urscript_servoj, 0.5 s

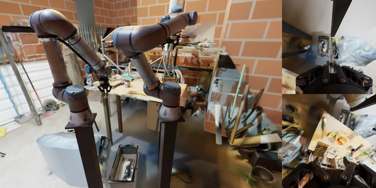R joints 44 -126 110 -94 -69 -40, 376 -364 1341, 48 1 -88, 2 100 3, 87. L joints 51 -92 141 -140 -90 -31, 355 190 954, 2 -1 -100, 13 99 -1, 18. Camera -806 -23 1443, 92 -9 -39, -10 -100 -1
servoj([0.7761, -2.2050, 1.9236, -1.6365, -1.2120, -0.6963]) # right
rq_move(1) # right
servoj([0.8965, -1.6031, 2.4630, -2.4475, -1.5711, -0.5367]) # left
rq_move(203) # left

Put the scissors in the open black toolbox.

servoj([0.8992, -1.4454, 2.4841, -2.6220, -1.5741, -0.5356]) # left
rq_move(254) # left
